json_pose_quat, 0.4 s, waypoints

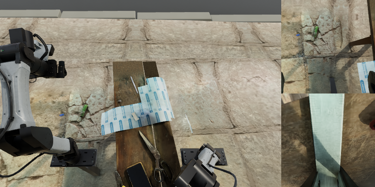R -284 2 11, 2 -2 -100, 99 -15 2, 23. L 280 359 302, 45 1 -89, 3 -100 0, 98. Camera -180 -7 873, 53 0 -85, -1 -100 0
{"right": {"position": [-0.284, 0.002, 0.011], "rotation": [0.012, 0.759, 0.651, 0.002], "gripper": 0.023}, "left": {"position": [0.280, 0.359, 0.302], "rotation": [0.004, -0.973, -0.013, -0.231], "gripper": 0.098}}

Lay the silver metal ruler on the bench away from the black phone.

{"right": {"position": [-0.287, 0.001, 0.014], "rotation": [0.006, 0.759, 0.652, 0.001], "gripper": 0.053}}
